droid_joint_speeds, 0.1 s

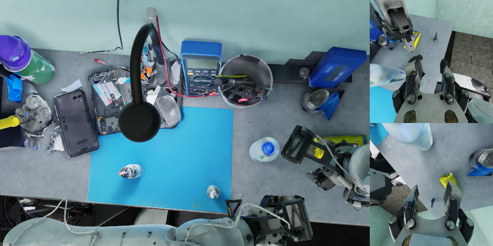R joints 57 -57 -88 -126 10 -7 16, 287 -247 104, 5 22 -97, 86 -50 -7, 66. L joints 58 -73 -6 -115 68 13 -37, 183 -197 125, 23 -85 -48, -96 -26 0, 41. Camera 290 1 890, 11 6 -99, 1 -100 -6

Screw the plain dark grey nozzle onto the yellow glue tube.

[-0.08, 0.20, -0.05, 0.28, -0.64, -0.43, -0.05, 0.45, -0.03, -0.49, 0.05, 0.58, -0.01, -0.03, 0.01, 0.66]
